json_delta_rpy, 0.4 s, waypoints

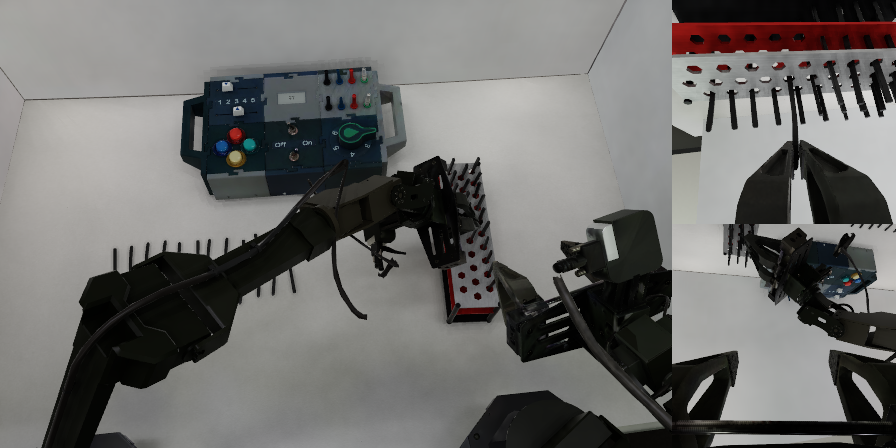R 168 -247 385, 79 22 -57, -23 97 6, 71. L 320 -257 163, 9 -67 -73, 99 0 11, 3. Camera -31 -39 931, 43 -2 -90, -9 -100 -2

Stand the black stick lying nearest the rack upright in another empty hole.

{"right": {"position": {"x": -0.1, "y": 0.0, "z": 0.1}}, "left": {"position": {"x": -0.2, "y": 0.0, "z": -24.1}, "rotation": {"roll": 0.1, "pitch": 0.1, "yaw": 0.3}, "grip": 0.00}}
